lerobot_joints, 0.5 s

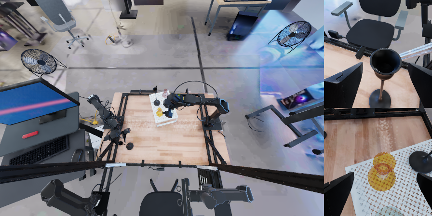R joints -7 92 85 -37 -1 -2, 61 -10 252, 7 71 -70, 99 -10 0, 79. L joints -45 39 36 -31 23 14, -219 315 214, -79 -30 -53, -36 93 1, 56. Camera -313 -20 1010, 45 3 -89, 2 -100 -2
{"right_j1.pos": -7.1, "right_j2.pos": 92.3, "right_j3.pos": 84.9, "right_j4.pos": -37.2, "right_j5.pos": -1.5, "right_j6.pos": -1.9, "right_grip.pos": 100, "left_j1.pos": -44.9, "left_j2.pos": 38.6, "left_j3.pos": 36.1, "left_j4.pos": -31.1, "left_j5.pos": 22.5, "left_j6.pos": 14.3, "left_grip.pos": 70}

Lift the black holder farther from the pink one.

{"right_j1.pos": -7.1, "right_j2.pos": 92.3, "right_j3.pos": 84.9, "right_j4.pos": -37.2, "right_j5.pos": -1.5, "right_j6.pos": -1.9, "right_grip.pos": 100, "left_j1.pos": -47.3, "left_j2.pos": 40.9, "left_j3.pos": 35.0, "left_j4.pos": -27.1, "left_j5.pos": 20.3, "left_j6.pos": 12.9, "left_grip.pos": 0}
